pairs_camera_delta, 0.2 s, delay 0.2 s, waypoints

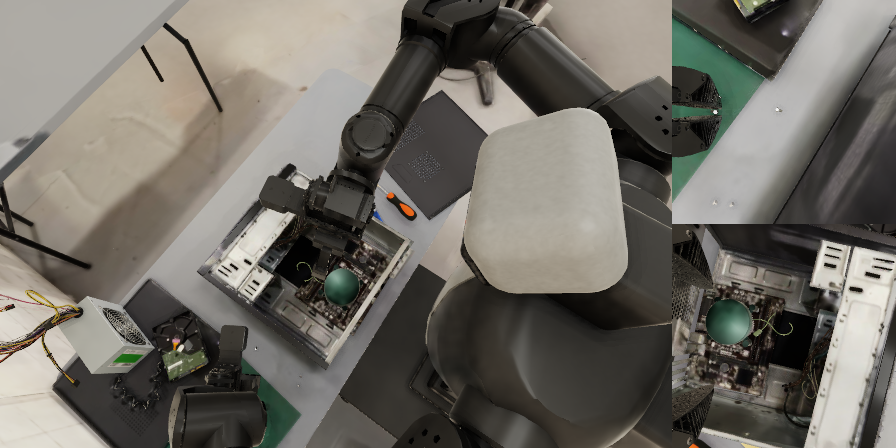R -12 53 762, -8 32 94, 35 -88 33, 92. L -204 365 864, 1 22 97, 100 7 -2, 5. Camera 985, 0 -35 -93

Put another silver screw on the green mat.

R: position x=+0 y=+0 z=+0 grip=+1 | L: position x=+2 y=+9 z=+3 rotation rx=+0.4 ry=+0.4 rz=+0.4 grip=-5
